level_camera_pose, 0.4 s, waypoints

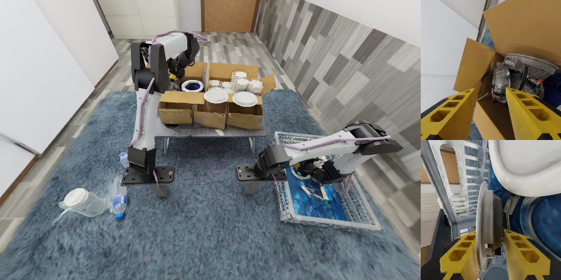R 521 723 419, -19 49 85, 17 87 -46, 30. L -222 373 725, -73 61 32, 69 64 33, 47. Camera 799, 1 79 61, 100 -2 0
R630681355481549585517587454030 L444593431427561532569564533047

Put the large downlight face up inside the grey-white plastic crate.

R626679356479543588510590458000 L444593431428561533569564533046
